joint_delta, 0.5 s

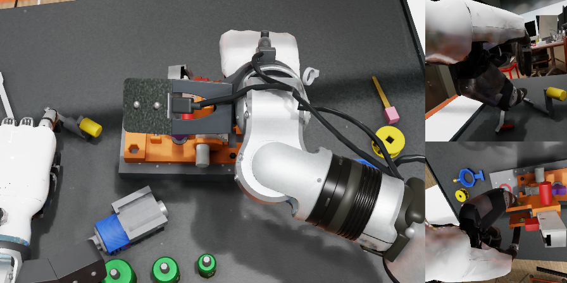R joints -71 -17 56 17 -42 69 52, 409 -25 147, 3 15 -99, 99 -15 1, 42, tips 11 76 184, 0 134 184, -11 82 116, -28 85 117, -46 87 119. L joints -40 58 -70 17 11 14 39, 404 185 83, 58 -17 -79, -78 17 -61, 25, tips 6 -84 183, -4 -125 180, -16 -83 118, -33 -83 117, -51 -87 118. Camera 94 36 769, 39 -5 -92, -14 -99 0

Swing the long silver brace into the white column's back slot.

R500500500500500500500506t500500500i500500500 L462500409591653514501498i500501500
